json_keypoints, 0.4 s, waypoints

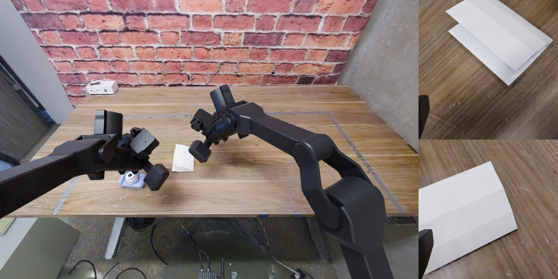R 513 75 89, 33 60 -73, 90 -44 4, 85. L 423 200 97, 52 -37 -77, -69 -72 -12, 86. Camera 83 35 547, 69 0 -72, -1 -100 -1
{"right": {"points": [474.1, 3.0, 177.1, 465.8, 97.8, 87.0, 560.5, 51.8, 91.5]}, "left": {"points": [360.9, 244.4, 189.5, 386.3, 161.8, 90.7, 459.3, 237.7, 103.0]}}

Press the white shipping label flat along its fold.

{"right": {"points": [474.9, 2.4, 181.2, 467.1, 97.7, 91.4, 562.4, 51.8, 96.9]}, "left": {"points": [362.3, 244.7, 191.5, 387.7, 162.2, 92.7, 461.0, 237.7, 105.3]}}
